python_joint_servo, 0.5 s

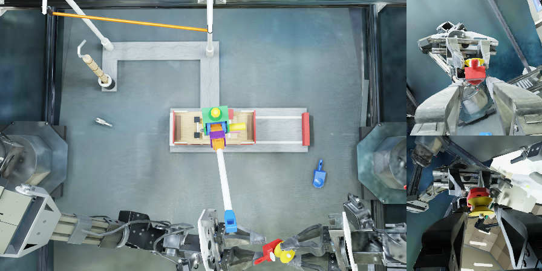R joints 46 -28 47 108 -39 53, -165 -141 252, -10 89 -44, -79 -34 -51, 32. L joints -25 29 20 -24 -73 46, -162 -96 230, -1 -94 35, -88 -16 -46, 25. Camera -3 4 857, 8 2 -100, 1 -100 -2
right.servo_j([0.810, -0.496, 0.825, 1.890, -0.676, 0.929])
right.gripper.move(0.032)
left.servo_j([-0.428, 0.507, 0.348, -0.427, -1.276, 0.797])
left.gripper.move(0.025)

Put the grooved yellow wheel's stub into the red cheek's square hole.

right.servo_j([0.779, -0.493, 0.836, 1.873, -0.633, 0.934])
right.gripper.move(0.000)
left.gripper.move(0.000)
